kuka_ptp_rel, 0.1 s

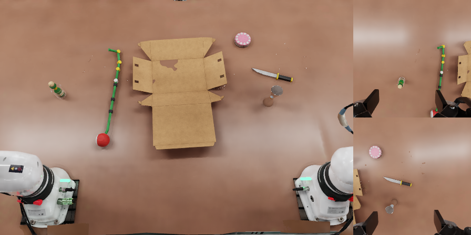R joints -5 -5 1 -94 4 88 1, 521 -535 477, 0 6 -100, -7 -100 -6, 89. L joints -4 2 0 -88 0 90 -5, 561 500 461, 0 -1 -100, 1 -100 1, 89. Camera -121 20 1020, 37 1 -93, -1 -100 -1

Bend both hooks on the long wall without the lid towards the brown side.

R: PTP_REL {A1 0.84, A2 0.66, A3 0.95, A4 -1.55, A5 0.08, A6 2.27, A7 1.30}
R: GRIP(75.3)
L: PTP_REL {A1 -0.65, A2 0.45, A3 -0.69, A4 -2.00, A5 -0.08, A6 2.43, A7 -1.44}
L: GRIP(72.9)
